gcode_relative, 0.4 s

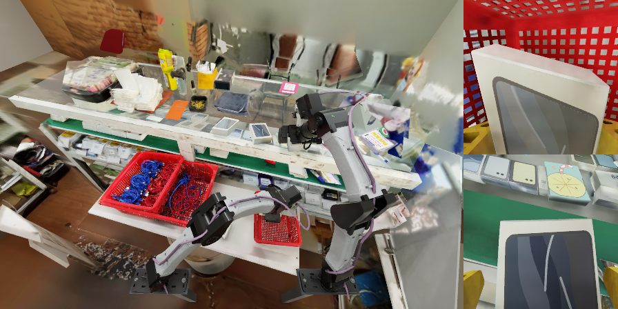R 432 -208 341, 58 0 -81, 0 -100 0, 94. L 278 -141 39, 37 -12 -92, -92 8 -38, 65. Camera -111 41 858, 66 1 -75, 0 -100 0

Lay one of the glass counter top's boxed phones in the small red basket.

T1 G91 G1 X0.1 Y-0.3 Z-1.0 A0.0 B-0.1 C0.0 S52.2
T2 G91 G1 X0.6 Y-0.3 Z-1.6 A-0.2 B0.0 C0.1 S80.3
